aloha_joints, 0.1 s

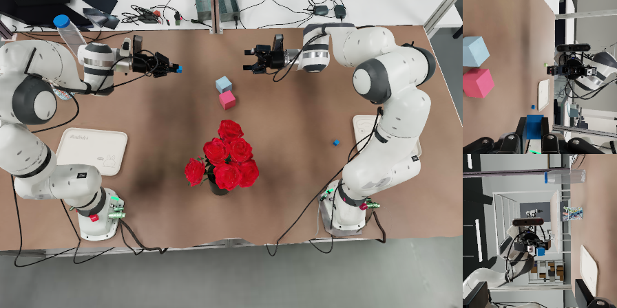R joints 12 23 5 -119 103 101 -54, 529 -104 282, 0 100 1, 0 1 -100, 89. L joints 1 6 -15 -131 -88 114 45, 496 183 283, 3 -96 -29, 1 -29 96, 18. Camera -283 -9 1227, 38 -3 -93, -4 -100 1
[0.017, 0.113, -0.267, -2.285, -1.544, 1.985, 0.784, 0.21, 0.205, 0.403, 0.091, -2.082, 1.799, 1.771, -0.945, 1.00]

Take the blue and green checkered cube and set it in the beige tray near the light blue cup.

[0.042, 0.005, -0.238, -2.365, -1.421, 1.981, 0.724, 0.00, 0.197, 0.380, 0.084, -2.112, 1.769, 1.759, -0.943, 1.00]
